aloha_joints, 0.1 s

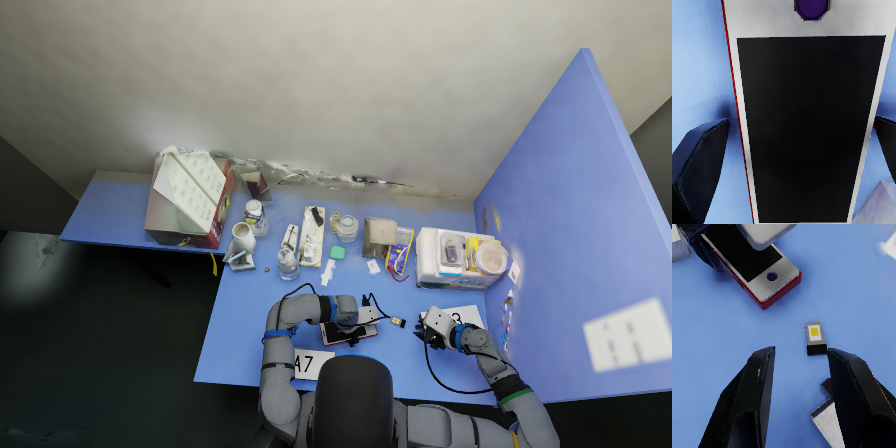R joints 5 -84 1 -25 51 22 45, 223 -173 137, 31 63 -71, 90 -44 1, 29. L joints -86 25 -92 8 -90 68 8, 235 7 19, 3 -9 -100, -96 -28 -1, 81. Camera 6 42 1026, 50 2 -87, 8 -100 2
[-1.496, 0.428, -1.607, 0.148, -1.564, 1.189, 0.145, 0.99, 0.081, -1.469, 0.016, -0.432, 0.895, 0.375, 0.782, 0.36]

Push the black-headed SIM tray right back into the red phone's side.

[-1.495, 0.424, -1.612, 0.154, -1.556, 1.187, 0.128, 0.71, 0.081, -1.469, 0.016, -0.432, 0.895, 0.375, 0.782, 0.37]
